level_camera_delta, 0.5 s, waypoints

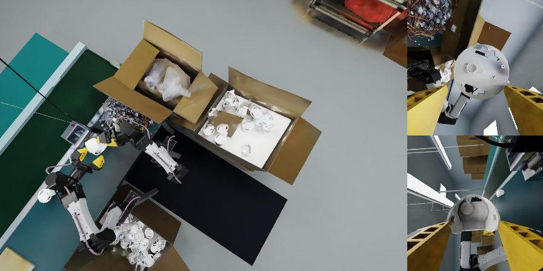R -521 918 109, -95 2 -32, 4 100 -5, 76. L -566 915 48, 52 14 84, -25 -92 31, 93. Camera 1267, 0 99 16, 100 0 0

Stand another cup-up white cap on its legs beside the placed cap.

R500499499500498501494 L494497517501497501501
